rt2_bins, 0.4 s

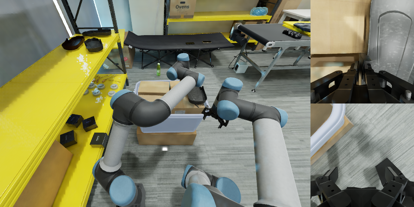R 331 -244 607, -1 2 -100, -65 -76 -1, 85. L 664 -143 578, 0 -22 -98, 8 -97 22, 8. Camera -120 77 1240, 69 3 -72, 2 -100 -2

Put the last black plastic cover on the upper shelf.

0 128 128 128 128 128 128 0 128 128 144 128 128 128 254
